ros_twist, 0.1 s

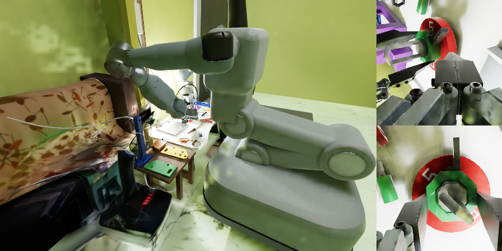R 348 -219 36, -23 13 -97, 49 87 0, 42. L 308 -146 50, 23 -78 -58, -15 56 -82, 0. Camera -223 800 567, 44 -77 -46, -87 -49 -1

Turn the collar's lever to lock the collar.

right_twist: {linear: {x: 0.000, y: 0.000, z: 0.000}, angular: {x: 0.00, y: 0.00, z: 0.00}}
right_gripper: {position: 0.000}
left_twist: {linear: {x: 0.024, y: -0.083, z: -0.052}, angular: {x: 0.00, y: 0.00, z: 0.00}}
left_gripper: {position: 0.000}
